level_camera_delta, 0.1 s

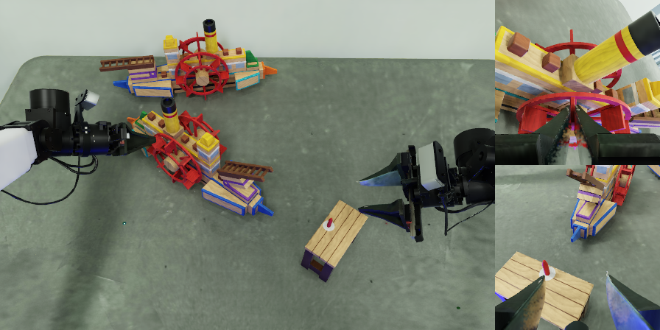R 204 563 341, -86 48 17, 20 1 98, 49. L -192 594 487, 81 45 37, 58 -68 -45, 3. Camera 708, 0 81 58, 100 0 0

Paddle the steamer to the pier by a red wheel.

R500500500500500500501 L515497488511501515497
